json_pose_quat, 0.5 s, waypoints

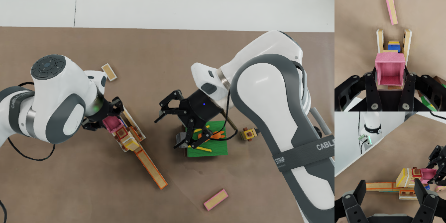R 477 -8 292, -50 67 -54, 80 60 1, 80. L 527 176 122, -22 -15 -96, 59 -81 0, 52. Camera 452 1 864, 15 -2 -99, 0 -100 2
{"right": {"position": [0.477, -0.008, 0.292], "rotation": [0.425, -0.390, -0.788, -0.216], "gripper": 0.080}, "left": {"position": [0.527, 0.176, 0.122], "rotation": [0.039, 0.943, 0.306, -0.127], "gripper": 0.052}}

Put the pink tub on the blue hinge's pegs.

{"right": {"position": [0.476, -0.009, 0.293], "rotation": [0.428, -0.389, -0.787, -0.216], "gripper": 0.079}, "left": {"position": [0.527, 0.163, 0.111], "rotation": [0.042, 0.943, 0.306, -0.123], "gripper": 0.013}}
